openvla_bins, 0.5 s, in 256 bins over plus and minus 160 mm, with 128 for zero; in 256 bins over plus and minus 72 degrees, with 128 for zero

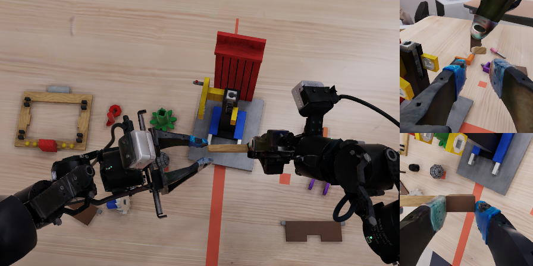R 95 18 792, -53 -12 84, 85 1 53, 25. L 8 28 783, 97 -21 8, 22 92 -33, 21. Camera 909, 0 -33 -94

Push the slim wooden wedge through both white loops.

149 118 119 128 150 135 0 128 128 128 128 129 128 60
